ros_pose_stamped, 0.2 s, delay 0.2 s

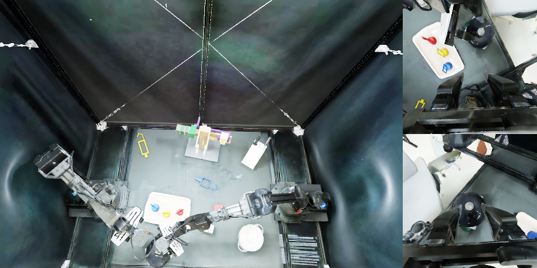R -233 182 61, -48 64 -60, 79 61 0, 47. L -148 274 146, -11 -18 -98, -85 53 0, 50. Camera -205 21 1227, 44 -2 -90, 1 -100 3
right_pose: {position: {x: -0.2331, y: 0.1823, z: 0.0613}, orientation: {x: -0.395, y: -0.803, z: -0.199, w: 0.400}}
right_gripper: {position: 0.0468}
left_pose: {position: {x: -0.1478, y: 0.2743, z: 0.1457}, orientation: {x: 0.480, y: -0.871, z: 0.052, w: 0.094}}
left_gripper: {position: 0.0496}

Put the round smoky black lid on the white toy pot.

right_pose: {position: {x: -0.2392, y: 0.1855, z: 0.0377}, orientation: {x: -0.397, y: -0.807, z: -0.190, w: 0.393}}
right_gripper: {position: 0.0461}
left_pose: {position: {x: -0.1476, y: 0.2744, z: 0.1455}, orientation: {x: 0.479, y: -0.871, z: 0.051, w: 0.094}}
left_gripper: {position: 0.0498}
